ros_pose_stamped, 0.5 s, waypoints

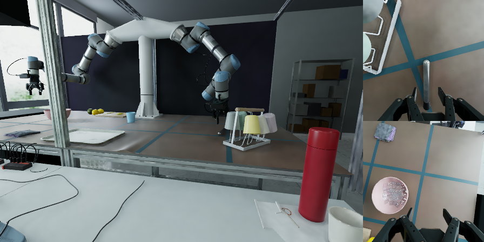R 449 -849 224, 7 3 -100, 15 -99 -2, 87. L 541 765 67, -25 7 -97, -30 -96 0, 63. Camera 1677 753 282, -96 -22 -18, -22 97 0
right_pose: {position: {x: 0.4494, y: -0.8489, z: 0.2242}, orientation: {x: -0.997, y: -0.073, z: -0.037, w: 0.011}}
right_gripper: {position: 0.0870}
left_pose: {position: {x: 0.5407, y: 0.7653, z: 0.0668}, orientation: {x: -0.980, y: 0.149, z: 0.130, w: 0.018}}
left_gripper: {position: 0.0626}

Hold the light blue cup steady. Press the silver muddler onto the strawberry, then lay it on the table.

right_pose: {position: {x: 0.4787, y: -0.8159, z: 0.2120}, orientation: {x: -0.990, y: -0.130, z: -0.047, w: -0.006}}
left_pose: {position: {x: 0.5394, y: 0.7662, z: 0.0660}, orientation: {x: -0.980, y: 0.148, z: 0.131, w: 0.018}}
left_gripper: {position: 0.0625}
